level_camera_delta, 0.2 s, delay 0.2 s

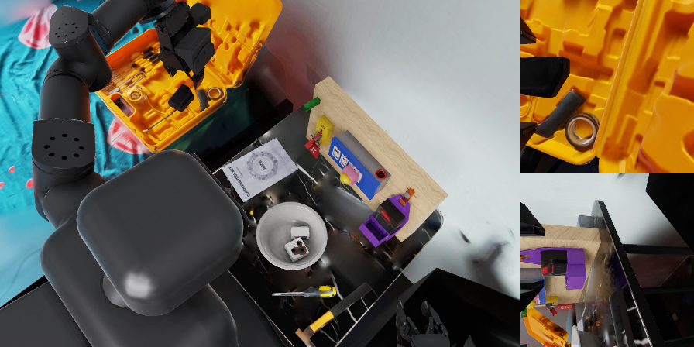R 321 955 165, -1 42 91, -100 1 -2, 42. L -211 994 801, 0 100 -3, 87 -1 -50, 75. Camera 1086, 0 89 45, 100 0 0

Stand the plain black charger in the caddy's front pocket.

R500500500500500500499 L490500508498498503501
